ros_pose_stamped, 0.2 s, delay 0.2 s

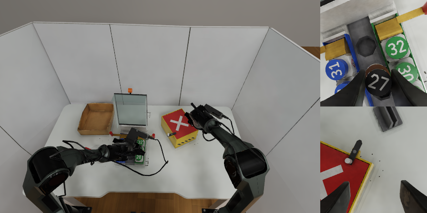R 395 -259 196, 37 -24 -90, -62 -78 -5, 59. L 321 89 120, 57 -5 -82, -35 -92 -19, 30. Camera -103 -45 923, 65 -1 -76, 1 -100 2
right_pose: {position: {x: 0.3953, y: -0.2588, z: 0.1957}, orientation: {x: 0.918, y: -0.327, z: 0.220, w: 0.051}}
right_gripper: {position: 0.0589}
left_pose: {position: {x: 0.3215, y: 0.0890, z: 0.1198}, orientation: {x: -0.934, y: 0.199, z: -0.295, w: 0.038}}
left_gripper: {position: 0.0296}

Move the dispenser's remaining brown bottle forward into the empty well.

right_pose: {position: {x: 0.3953, y: -0.2586, z: 0.1957}, orientation: {x: 0.918, y: -0.327, z: 0.220, w: 0.051}}
right_gripper: {position: 0.0595}
left_pose: {position: {x: 0.2809, y: 0.0894, z: 0.1092}, orientation: {x: -0.904, y: 0.201, z: -0.363, w: 0.105}}
left_gripper: {position: 0.0000}
